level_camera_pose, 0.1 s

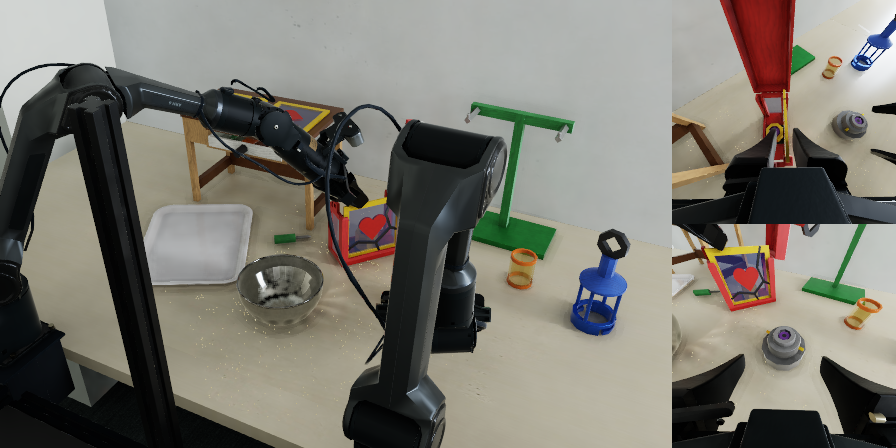R 143 656 778, 4 55 84, 100 1 -5, 99. L 36 569 965, 64 73 25, 35 2 -94, 21. Camera 706, 0 54 84, 100 0 0
R536664444504555584600501495099 L509642491564573525535502406021

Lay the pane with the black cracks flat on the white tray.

L511644491564573526536502407022
